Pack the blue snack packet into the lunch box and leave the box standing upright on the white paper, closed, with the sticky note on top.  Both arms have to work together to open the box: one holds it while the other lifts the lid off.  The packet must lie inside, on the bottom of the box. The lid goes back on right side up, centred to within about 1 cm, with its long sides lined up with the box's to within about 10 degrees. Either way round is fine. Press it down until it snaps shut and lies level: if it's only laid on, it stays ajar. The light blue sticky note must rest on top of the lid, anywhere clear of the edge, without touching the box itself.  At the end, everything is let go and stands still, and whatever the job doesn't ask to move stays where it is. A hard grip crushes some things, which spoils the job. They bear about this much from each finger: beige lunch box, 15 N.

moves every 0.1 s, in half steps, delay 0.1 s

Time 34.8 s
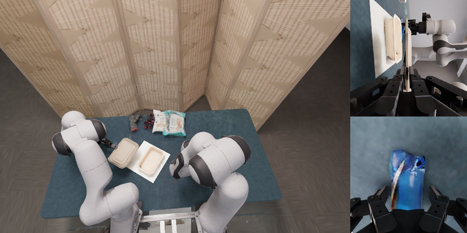C556 R521805355500600500558499419064e538645306 L403778377590514460513401494007e395682346

R500498498500500500460
R502500496500500500460
R502502496500500500460
R502500496500500500460
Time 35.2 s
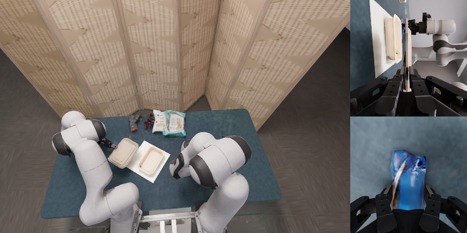C556 R521805355500600500558500419051e539645306 L403778377590514460513401494007e395682346

hold
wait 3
R500474500
R500448502
R496408500500496500490
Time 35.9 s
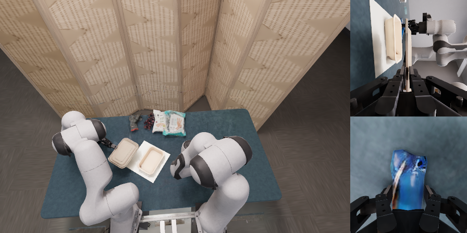C556 R521804355501600501559500419051e541644304 L403778377590514460513401494007e395682346

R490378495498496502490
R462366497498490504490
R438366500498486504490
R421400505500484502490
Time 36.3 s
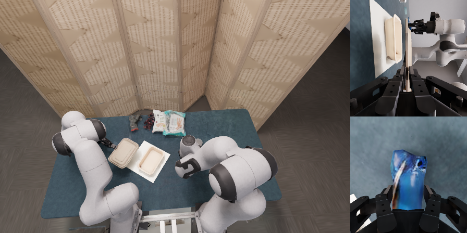C556 R518790356501600500563500422048e555641293 L403778377590514460513401494007e395682346

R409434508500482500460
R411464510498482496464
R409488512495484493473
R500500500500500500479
